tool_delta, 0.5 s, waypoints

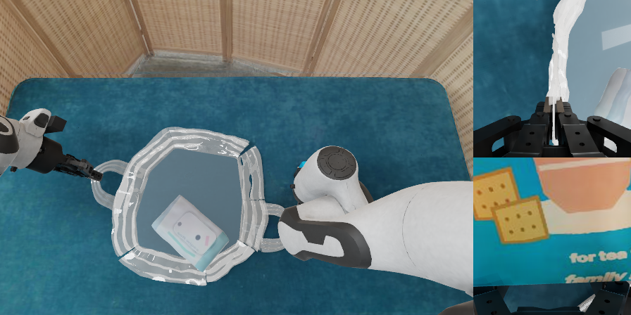R 185 842 183, 0 100 1, 5 1 -100, 68. L -342 738 223, 52 85 -10, 84 -52 -16, 2. Camera 856, 2 94 35, 100 -2 0

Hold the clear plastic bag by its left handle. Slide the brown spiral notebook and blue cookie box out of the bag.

R545513496499501495501 L498482499498497504498
